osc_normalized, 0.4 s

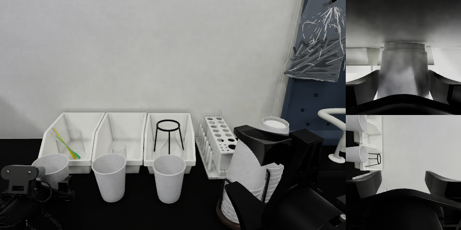R 327 -112 305, 93 36 0, 0 -1 100, 84. L 581 281 54, 97 -4 -23, 5 100 2, 74. Camera 96 -13 488, 90 -4 -44, -4 -100 2

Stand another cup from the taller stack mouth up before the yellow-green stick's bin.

[-0.001, 0.000, -0.002, 0.000, 0.000, 0.000, -0.99, 0.002, -0.001, -0.013, 0.006, -0.003, 0.001, -0.65]
